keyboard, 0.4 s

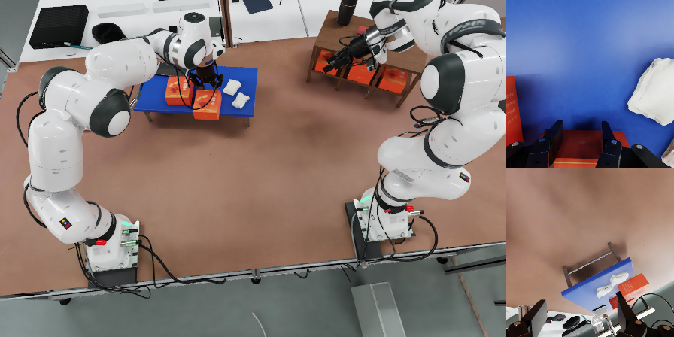R 272 852 853, -74 67 2, -34 -35 -87, 80. L -208 976 842, -1 100 -1, 100 1 -8, 45. Camera 1136, -2 90 43, 100 2 0

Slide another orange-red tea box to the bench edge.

R> a73 r5 w8 i10 q22 l9
